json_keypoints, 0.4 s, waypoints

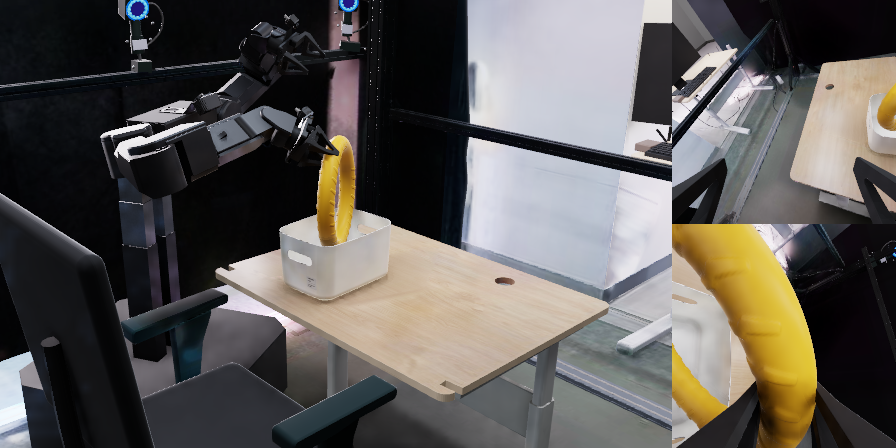R 473 -107 337, 81 35 -47, 57 -33 75, 35. L 267 301 484, 92 1 -40, -13 -94 -31, 99. Camera 1085 -1723 804, -33 88 -34, 94 35 0
{"right": {"points": [375.3, -148.1, 392.4, 457.3, -97.3, 315.8, 488.9, -115.8, 357.4]}, "left": {"points": [156.4, 300.2, 531.6, 259.0, 244.8, 465.6, 274.2, 357.1, 502.5]}}

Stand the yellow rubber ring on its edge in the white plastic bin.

{"right": {"points": [375.5, -147.5, 369.9, 466.2, -102.2, 305.0, 477.9, -108.8, 319.8]}, "left": {"points": [156.4, 300.2, 531.6, 259.0, 244.9, 465.6, 274.1, 357.0, 502.5]}}
